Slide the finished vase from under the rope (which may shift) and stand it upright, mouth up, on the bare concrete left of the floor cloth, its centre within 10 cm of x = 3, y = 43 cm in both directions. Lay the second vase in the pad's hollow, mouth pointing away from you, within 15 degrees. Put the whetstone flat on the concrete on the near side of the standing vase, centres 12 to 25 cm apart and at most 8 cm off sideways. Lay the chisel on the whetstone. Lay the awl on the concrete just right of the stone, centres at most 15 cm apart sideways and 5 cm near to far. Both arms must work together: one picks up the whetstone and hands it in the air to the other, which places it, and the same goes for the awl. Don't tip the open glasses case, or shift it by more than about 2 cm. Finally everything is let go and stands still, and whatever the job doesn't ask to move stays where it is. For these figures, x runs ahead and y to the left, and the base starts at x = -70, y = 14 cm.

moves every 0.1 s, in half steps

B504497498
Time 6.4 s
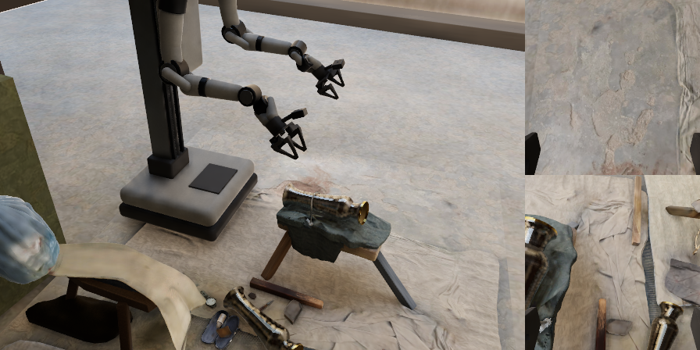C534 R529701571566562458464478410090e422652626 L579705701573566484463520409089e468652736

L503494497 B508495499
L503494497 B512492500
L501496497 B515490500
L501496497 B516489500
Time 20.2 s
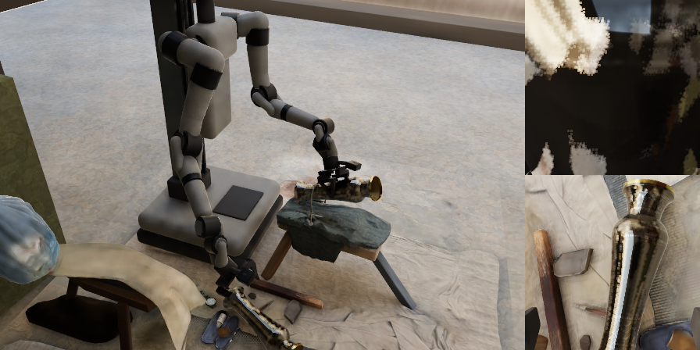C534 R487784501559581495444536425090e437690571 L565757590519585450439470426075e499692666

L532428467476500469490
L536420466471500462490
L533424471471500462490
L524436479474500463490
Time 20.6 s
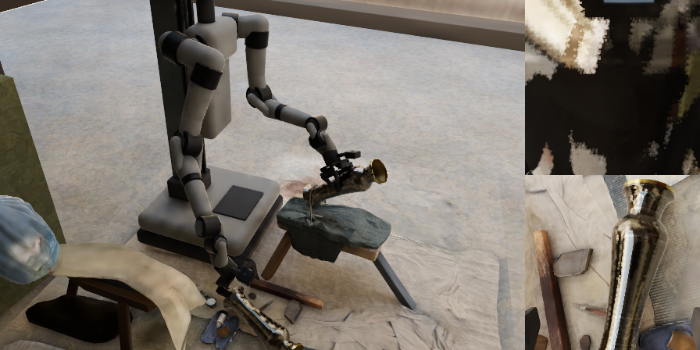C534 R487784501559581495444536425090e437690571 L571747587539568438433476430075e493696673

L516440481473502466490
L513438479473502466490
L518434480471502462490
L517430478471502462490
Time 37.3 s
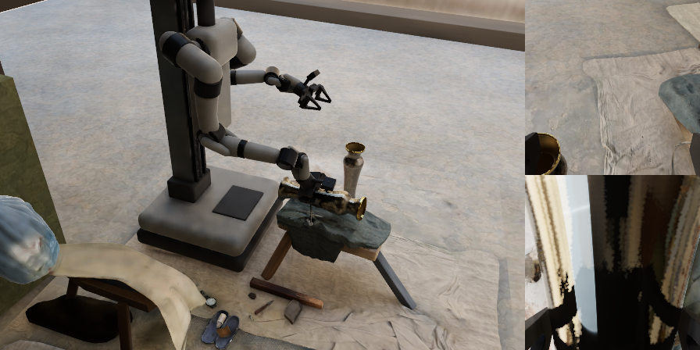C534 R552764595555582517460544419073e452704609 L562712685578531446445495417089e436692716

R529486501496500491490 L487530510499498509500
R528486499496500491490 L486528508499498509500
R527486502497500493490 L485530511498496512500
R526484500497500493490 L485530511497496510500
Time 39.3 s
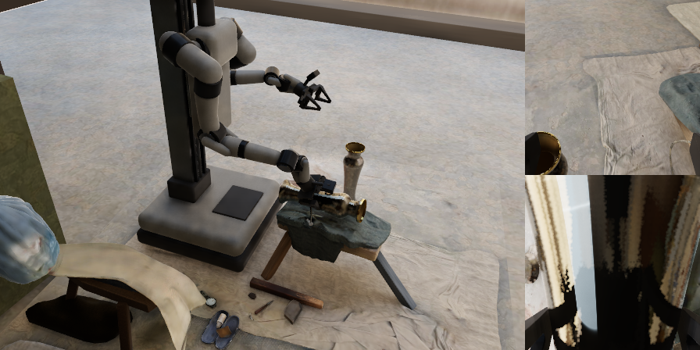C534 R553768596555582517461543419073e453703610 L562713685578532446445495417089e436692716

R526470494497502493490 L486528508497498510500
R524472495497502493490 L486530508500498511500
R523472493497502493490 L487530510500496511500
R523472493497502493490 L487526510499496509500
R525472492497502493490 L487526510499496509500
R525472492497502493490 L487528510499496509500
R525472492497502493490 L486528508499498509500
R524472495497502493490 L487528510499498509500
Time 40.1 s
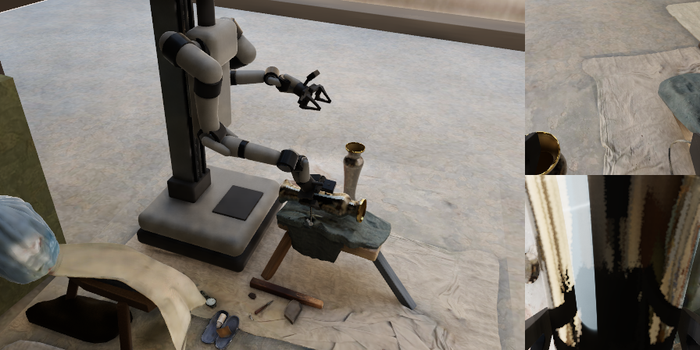C534 R553768596555582517461544419073e453703610 L562713685578532446445495417089e436692716

R526470494497502493490 L487528510499496509500
R521474493497500493490 L487530510497496510500
R521474493497500493490 L487528510499496509500
R521476493497500493490 L487528510499496509500
R518476492497500493490 L487528510499496509500
R519476494497500493490 L487528510499496509500
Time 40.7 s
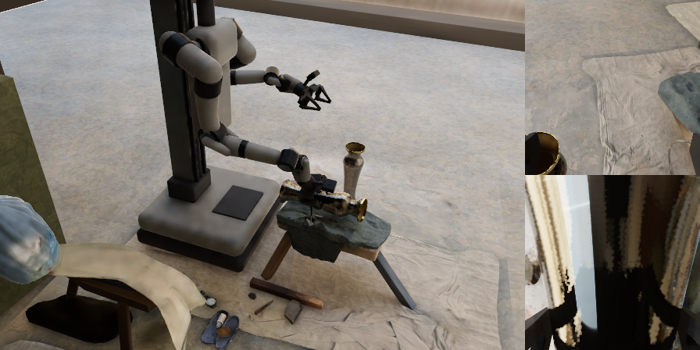C534 R554767596555581517461544419073e453703610 L562713685578532446445494417089e436692716

R519476494497500493490 L487528510499496509500
R520476496498500494490 L489522509499498507500
R519478494498500494490 L495516509500498504500
R519478494498500494490 L495510504
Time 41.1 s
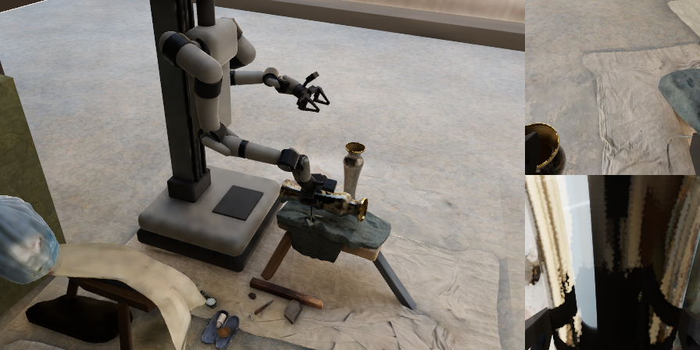C534 R554767596556581517461543419073e453703610 L561715685578533447446493416089e435691715

R518478497498500494490 L496508502
R516480498500502494490 L496506502
R516480498500502494490 L497504503
R516480498500500494490 L497506503
R517480495498500494490 L497506503
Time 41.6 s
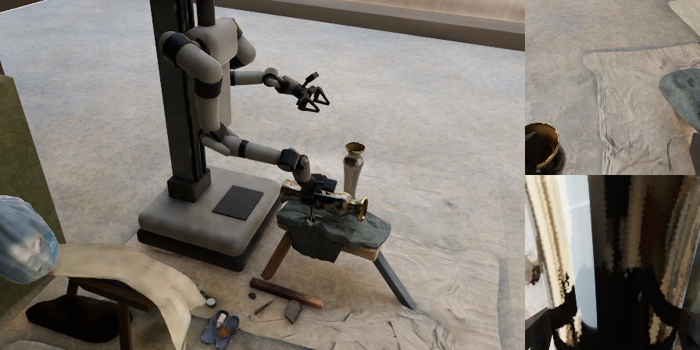C534 R554767596556581517461543419073e453703609 L561715686578533447446493416089e435692715

R518478497498500494490 L497504503
R518478497498500494490 L497504503
R526494494498500494490 L497506503
R536508492500500494490 L497506503
R534514493500502494490 L497504503
R527510493498502494490 L497504503
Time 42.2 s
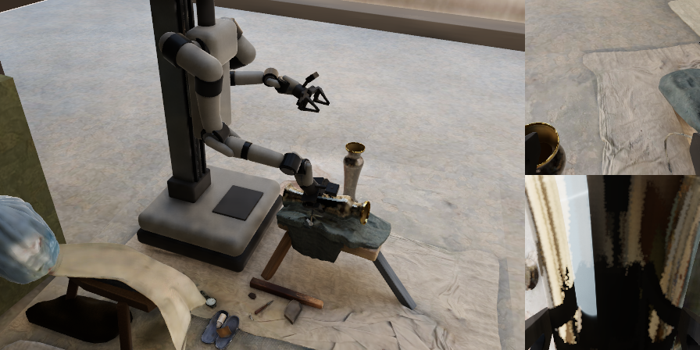C534 R557771595557581517461544419073e456702608 L561715685578533447446493416089e435692715

R520508496 L497506503
R500500500500500500490 L500500500500500500500
R500500500
R512494502
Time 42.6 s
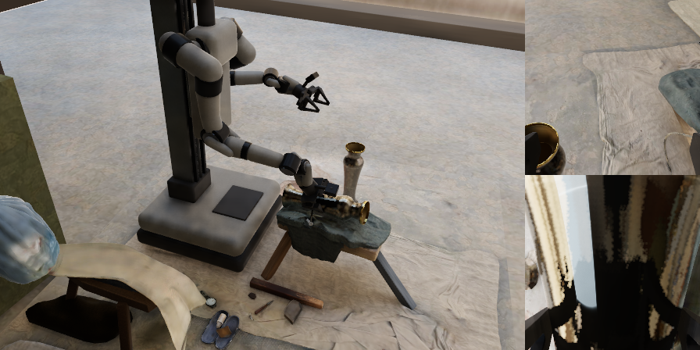C534 R556771595556581517461544419073e456702608 L561715685578533447446493416089e435692715

R511488495 L498504501
R506482498 L498504501
R504484500 L498504501
R506484500 L498504501
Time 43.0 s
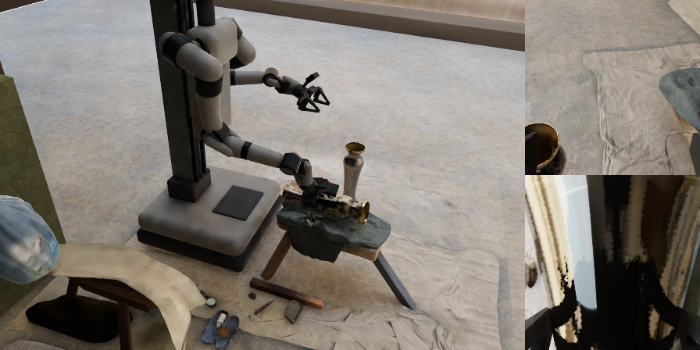C534 R556771595556581517461544419073e456702608 L561715685578533447446494416089e435691715

R508486499
R508486499 L498504501
R510486498 L498504501
R510486498
R510486498
R510486498499500498515
R510486498499500498515
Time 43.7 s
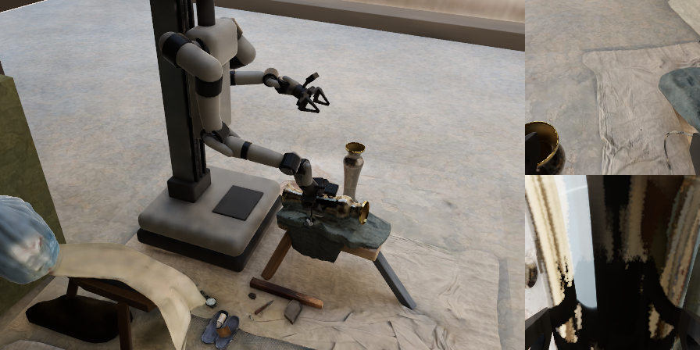C534 R556770595556581517461544419079e456702608 L561716685578534447446493416089e435691716

R510486498498500496514
R503496501
R496502506
R496504506
R496504506
R489484500 L501500491502504499500
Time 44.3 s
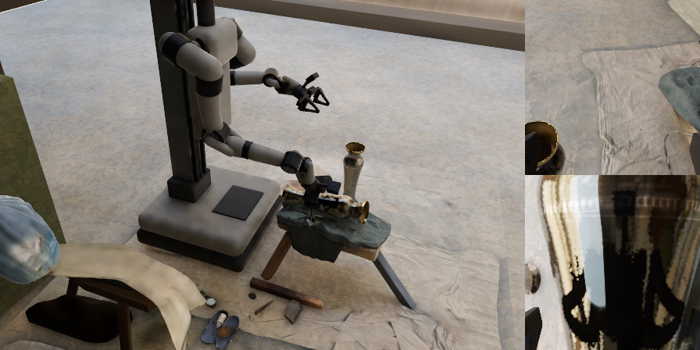C534 R558767594558580517462544419087e456702608 L561716685577534446445493417089e435691716

R482464494 L501504482501510497500
R476452479 L501506471503514497500
R469452467499496503500 L501508467505516496500
R462462461498494505500 L504502464504518494500
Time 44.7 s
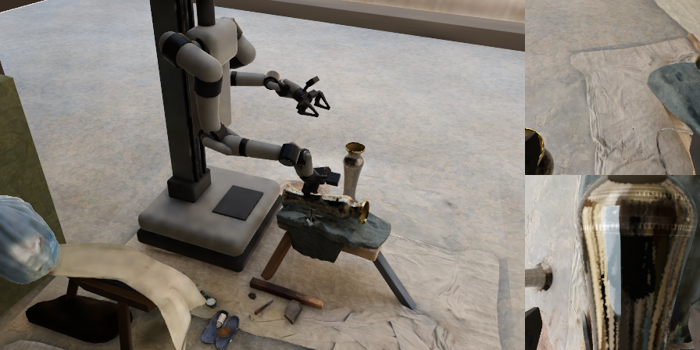C534 R556756591559579518464546419087e454703608 L560718681574533442440494420089e437691718

R468488448493488505500e485500469 L505504465507518495500
R473508440492484501500e485496443 L504506464507520495500e522506502
R472514423490482502500 L505504459506522493500e522508502
R476520426492480501500 L506504463504520494500
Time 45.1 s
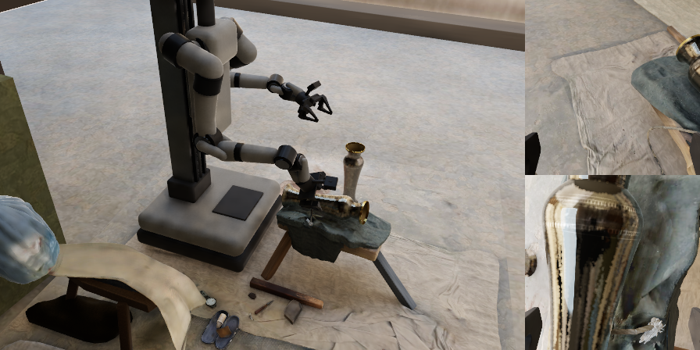C534 R551755578557579522474542413087e450702596 L561721673567533433429500429089e441692720

R482526425492482501500 L504504464504518494500
R478532425490482502500 L504504462506520493500
R484522450493488503500 L503500475505514496500
R485522452493488503500 L505500476505514496500
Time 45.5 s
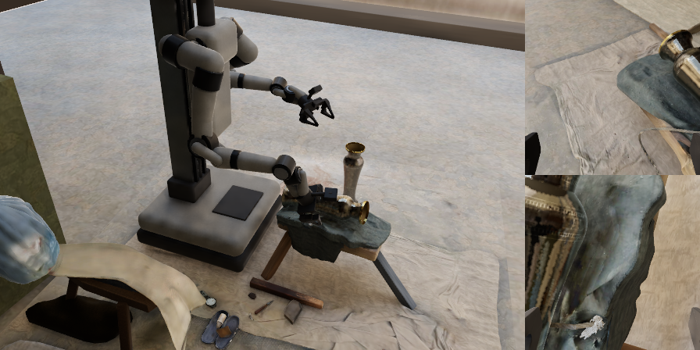C534 R549758566555580524484538409087e448697581 L561722667560533427422503437089e446692722

R485528448494482500500 L504504468505518496500
R476534426490480502500 L503506460505520496500
R478524442491488504500 L505500476505512496500
R483524453492486501500 L505500474504514494500
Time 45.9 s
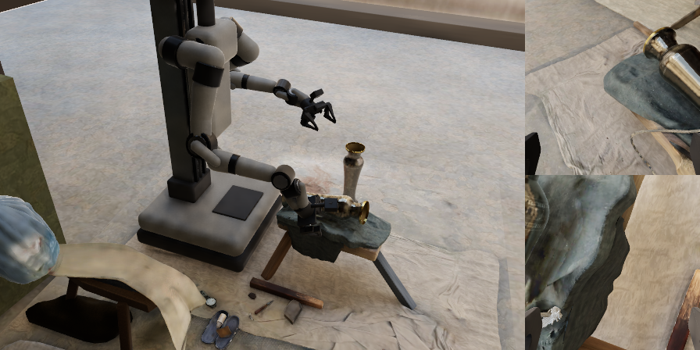C534 R547762556553580527495535406087e449692572 L562724661554533423417506445089e451692724

R480534447491480499500 L504504468504518494500
R474540433490478502500 L504506462505520496500
R476528447491488504500 L504498479505512496500
R482528457493486503500 L505500474504514494495
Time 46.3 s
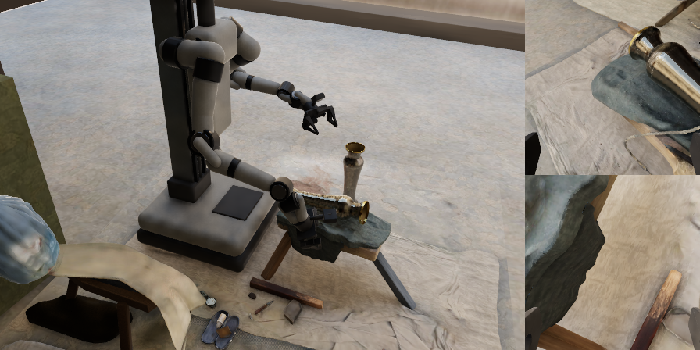C534 R544768545550581529506530405087e452686567 L562726655547534418412509453088e456692725

R482540456491476499500 L503506464506520493495
R476540453490480502500 L504504468507518495500
R479540465492482501500 L508498471506516493500
R487546473493476499500 L504504464504520494500
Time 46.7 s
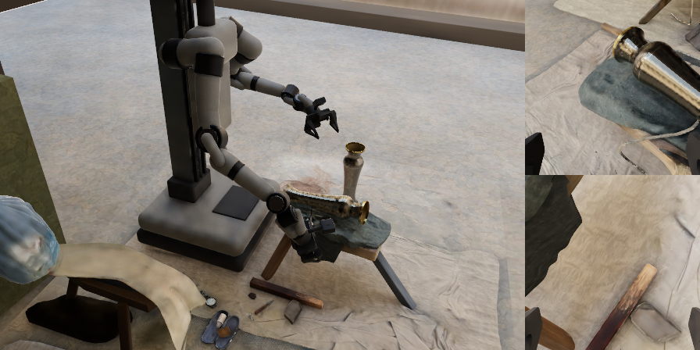C534 R541774537547583531519525405087e458682565 L562727650540535415408513462084e462692726

R482550473494476500500 L504506462505520496500
R487546484494478500500 L508502466506518493500
R497554493492476497500 L506508463506520493500
R486568497494476500500 L502518462506520493500
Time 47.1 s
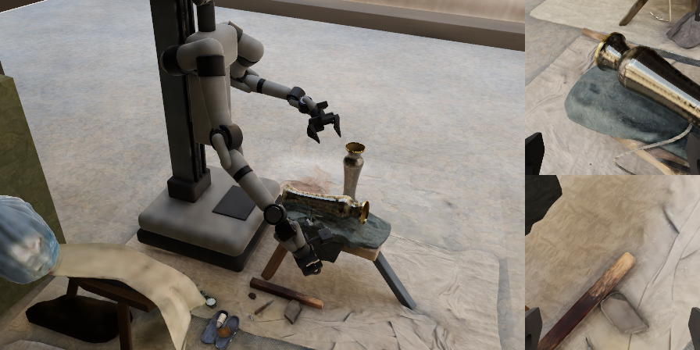C534 R539782529542585532536517408087e469684567 L563728642529536411404517476084e470696727

R477574503492478501500 L502518462506520493500
R482562509499486503500 L502512478505514496500e533536512
R481562506499484503500e500558506 L503512477505512496500e538534513
R478564498493480499500e500560506 L503514471505516496500
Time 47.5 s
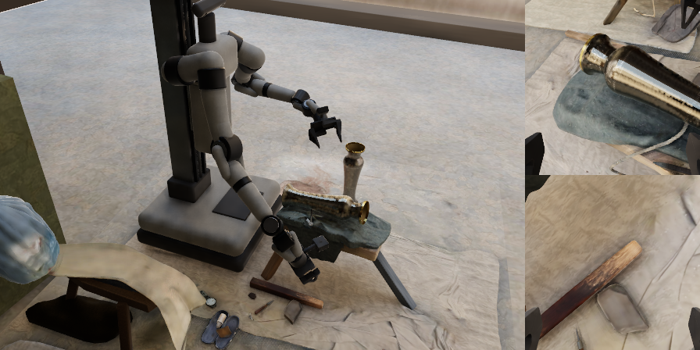C534 R536792531538585535545516412087e469693568 L563731637522538410403519485084e476702728

R485548495496486500500 L505508476502512495500
R482556499496484502500e502554506 L503510475504512494500
R474566495493478503496e498560505 L500512470505516496500
R472574501490478502500 L502512462506520493500
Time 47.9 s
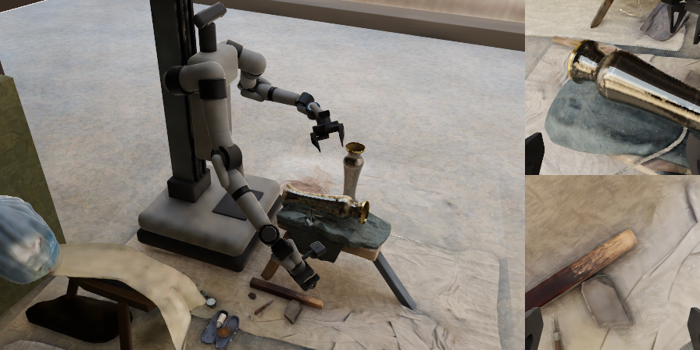C534 R534799529536587534556510418086e468702567 L563732632515539409403522494084e482708729

R482558503499484503500 L503508477504512494500
R480562504499482503500 L502510478505514496500
R478570500494478500500 L501514471505518496500e549530499
R470576500487478501500 L504512464504520494500e557528496
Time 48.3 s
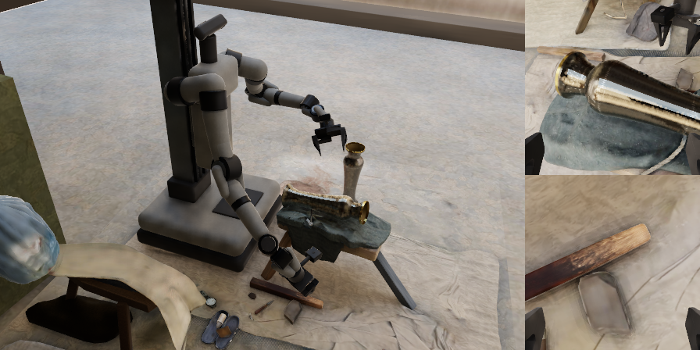C534 R532809531531588537568507427083e468713567 L563733625505541409403525506084e491715728

R478556494496488502500 L505512481505510496500
R476558495496486502500 L505512481505510496500
R477566497494480500500 L502512473504516494500
R475570497492478501500 L503508471504516494500
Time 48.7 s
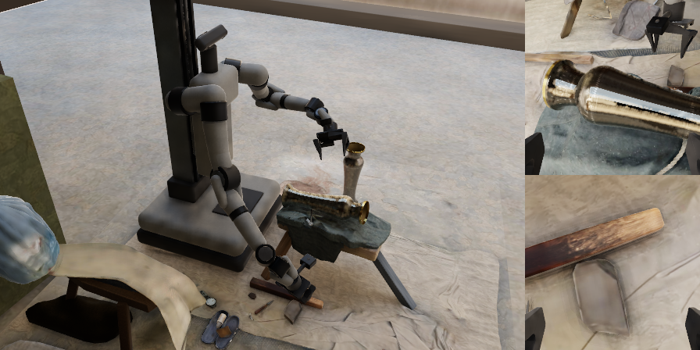C534 R530819530528589537576503435083e466722566 L563735620498544410405527515084e499720727

R480556498494484502500 L507510484502508495500
R481548495496488502500 L503510486501508497500
R481544495496490502500 L500510485502508499500e529516497
R480542498497490503500 L502504484501508497500e529508497
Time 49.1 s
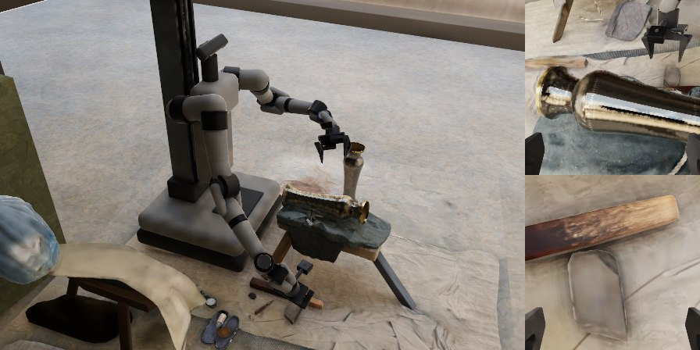C534 R528825529526589536580501440083e466729566 L563736617493544411406527521084e504725726

R481536501497490503500 L504502490502506495500
R483528501497492503500 L504504494
R485524500496492502500 L501504493502504499495
R487524499496492502500 L501500493502504499495
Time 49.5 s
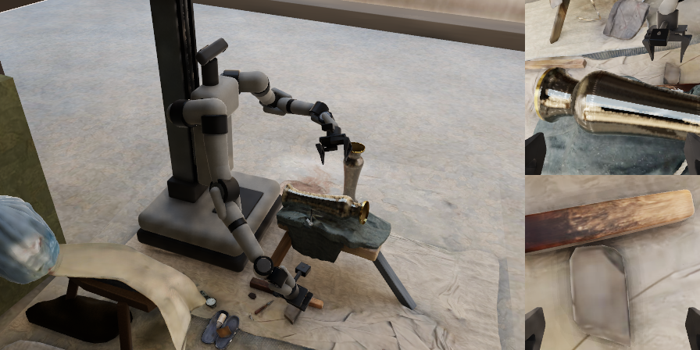C534 R527829530524590536583500444083e465733565 L564737615492545411407529523081e507726725

R484526498497494503500 L501500493501504497500
R486526497496492502500 L499502492501506497500
R488520498496494502500 L497502493e514496498
R488516498 L500498496e512492502
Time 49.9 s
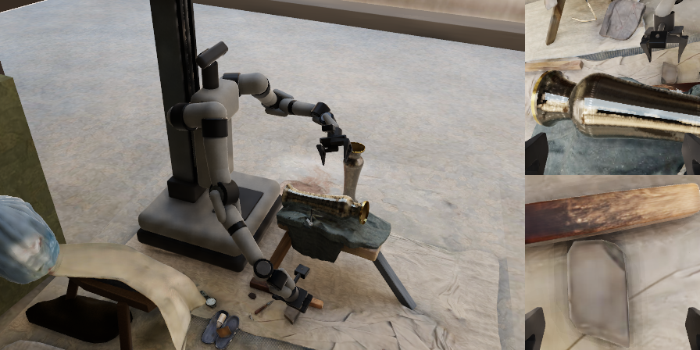C534 R527831529524590536585499447083e465735565 L564738614490546412408528525079e509727725

R489512500
R486512502 L504496500
R486510502e504496498 L504496500
R488510503e508492499 L504496500
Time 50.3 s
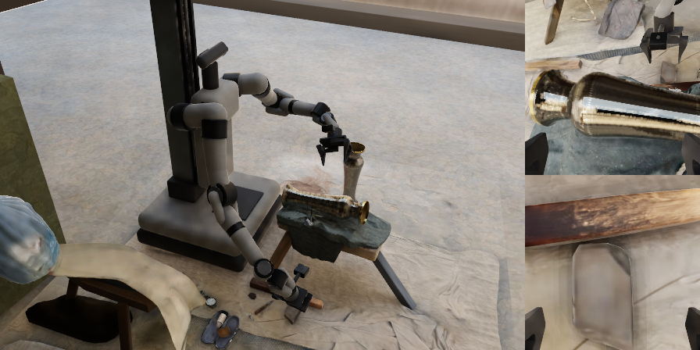C534 R527832531522590536586500449083e463736564 L564738614490546412408528526079e509726725

R488508492e510496504 L503496501
R490504487e512500508 L502496499
R491506495e512504513 L502496499
R490510497e512506513 L502496499
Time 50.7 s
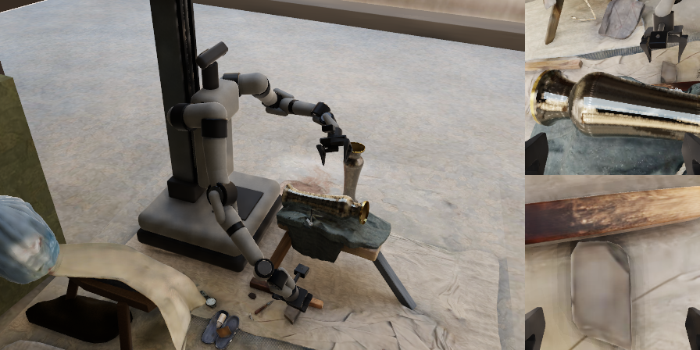C534 R527831530522591536586499448083e463735563 L564738614490546412408529526079e509726725

R488510496e512504513 L502496499
R491510499e513504512
R491508499e512504513
R491510499e512506513
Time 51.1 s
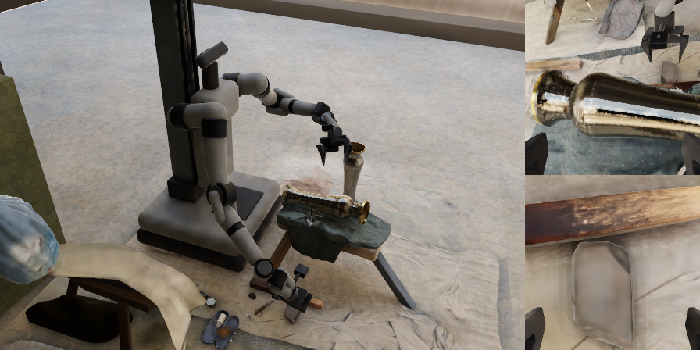C534 R526831530522591536586500448083e463735563 L564738614490546412408529526079e509726725

R490508496e512506514
R490508497e512506514
R490510497e514504514
R490510496e517504515
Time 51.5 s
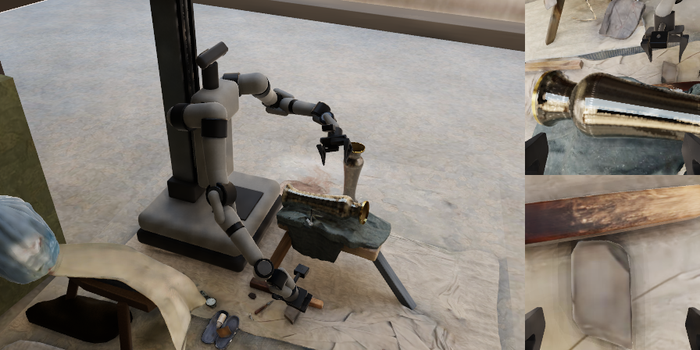C534 R526831529522591536585500448083e463735563 L564738614490546412408529526079e509726725

R493508499e516506517
R491508499e515506515
R490510502e515506515
R493510503e515506515
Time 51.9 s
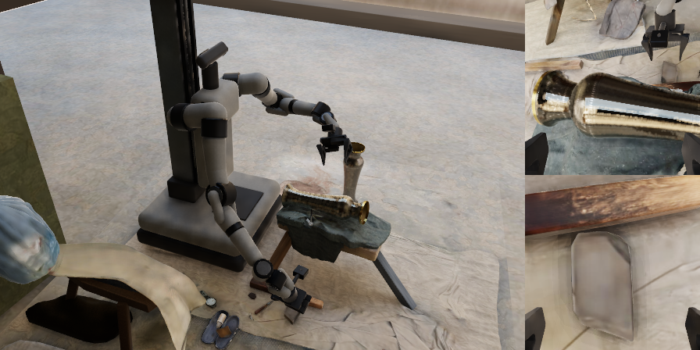C534 R525831528522591535585500447083e463735563 L564738614490546412408529526079e509726725

R494508502e515506515
R492508501e513506516
R493510503e512506514
R493510503e514506514
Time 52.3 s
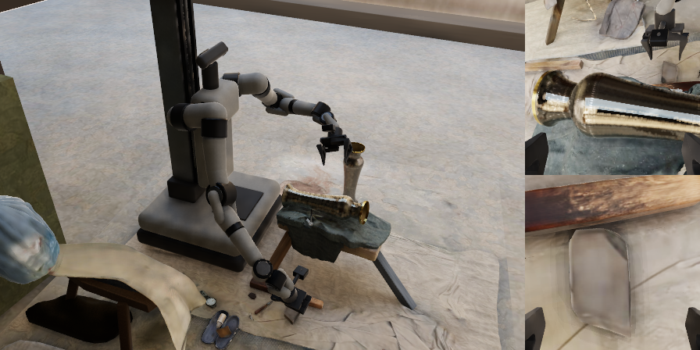C534 R525831528523591534585499447083e463735563 L564738614490546412408529526079e509726725

R493510505e512506514
R492510506e512506513
R492510506e510506513
R492510506e512506513
R492514506501498502492
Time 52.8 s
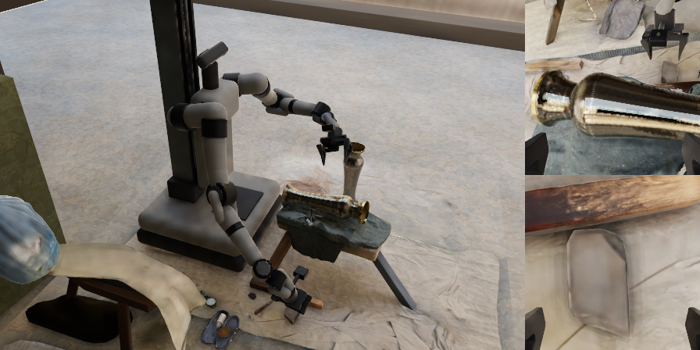C534 R526831528523591534585499447081e463735563 L564738614490546412408529526079e509726725

R490520508501498502492
R490520508
R489522509
R493522509
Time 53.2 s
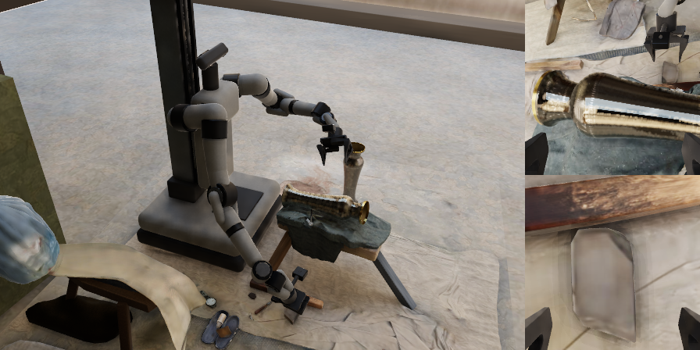C534 R525833528522591534585499447075e463736564 L564738614490546412408529526079e509727725

R495522509
R490522508
R489524511501498502500
R491522510
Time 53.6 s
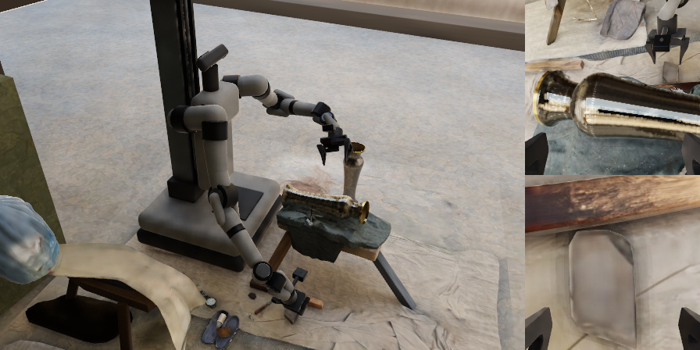C534 R525835529522591534585499448075e464738564 L564738614490546412408529525079e510728725

R491524510
R491526510
R489524509501498502500
R490524508
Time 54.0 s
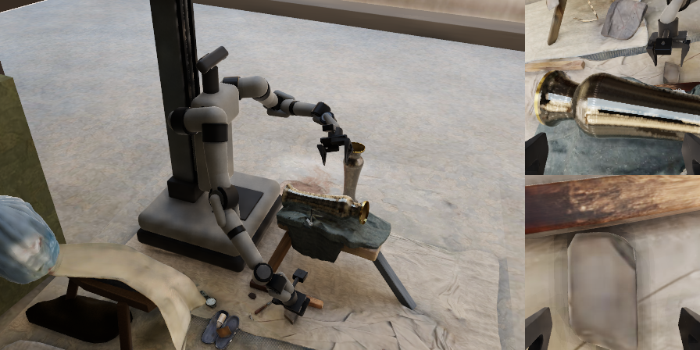C534 R525837529522591534586499448075e464740565 L565738614491546412408529525079e510729725

R490526508
R490524508
R490524508 L498504501
R490526506
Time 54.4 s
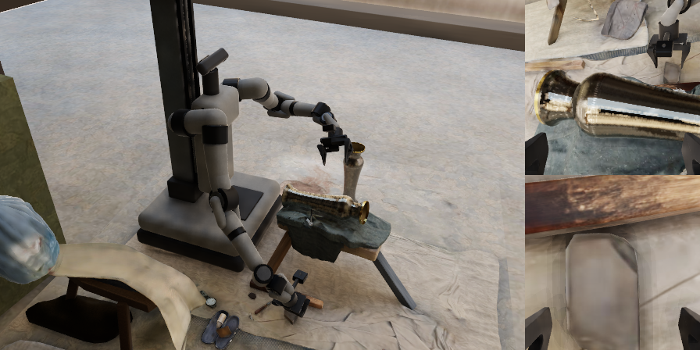C534 R526839530522591535586499449075e464742565 L565737614491546412408529525079e511730725

R490524506
R490522506
R493518503 L498504501
R497514503
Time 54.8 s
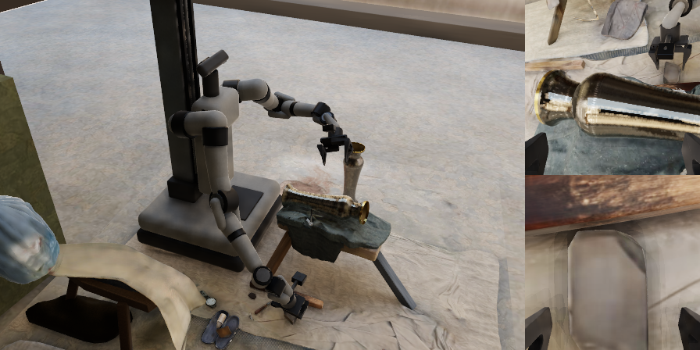C534 R525841530521591535586499449075e465744565 L565737614491546412408529525079e511731725

R495516504
R495516504
R497514503
R495516504
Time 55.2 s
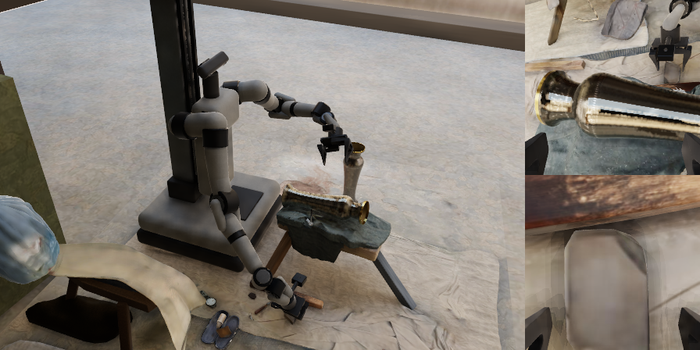C534 R525843530522591534586499448075e465745565 L565737614491546412408529525079e511732725

R495514504
R494514502
R493514505
R493516505
